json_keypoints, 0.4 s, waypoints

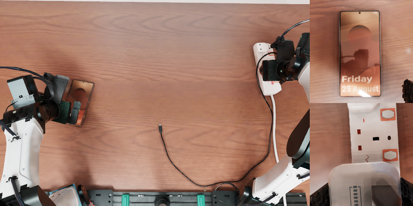R 433 -375 70, 43 3 -90, 6 -100 -1, 65. L 292 314 101, 47 -12 -88, -24 -97 0, 94. Camera 31 35 888, 32 -1 -95, 1 -100 1
{"right": {"points": [381.2, -378.9, 178.0, 430.2, -332.5, 70.1, 435.3, -417.0, 69.3]}, "left": {"points": [235.6, 327.7, 206.4, 277.6, 258.6, 101.1, 305.4, 369.1, 101.3]}}

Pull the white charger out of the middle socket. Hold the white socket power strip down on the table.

{"right": {"points": [382.9, -380.1, 171.8, 430.1, -335.5, 63.3, 434.8, -415.1, 61.9]}, "left": {"points": [235.7, 327.9, 206.4, 277.6, 258.1, 101.1, 305.6, 369.8, 101.3]}}
